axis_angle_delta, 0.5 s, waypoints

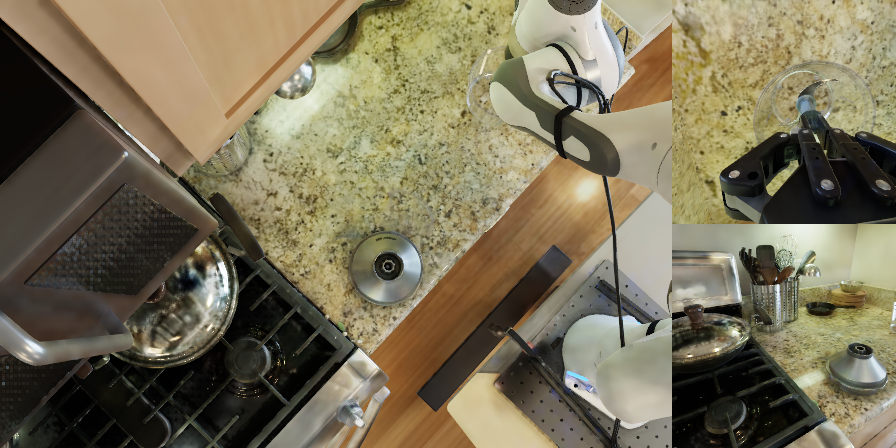R 486 -200 116, -2 0 -100, 0 100 0, 14. Camera 403 317 1343, 9 -9 -99, -69 -72 0

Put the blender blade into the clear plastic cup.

position: 0.8 -0.1 -0.6; rotation: -0.39 -0.92 0.08 0.7; gripper: 0.0
